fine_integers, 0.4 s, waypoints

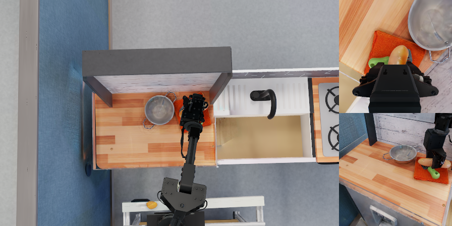R 371 -77 38, -1 1 -100, 80 59 0, 41. Camera 255 -2 1156, 10 0 -100, -2 -100 0
37127,-7672,3784,-14101,-27944,-83,4122

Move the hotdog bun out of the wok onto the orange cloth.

38386,-8124,4864,-9827,-29983,-107,4008
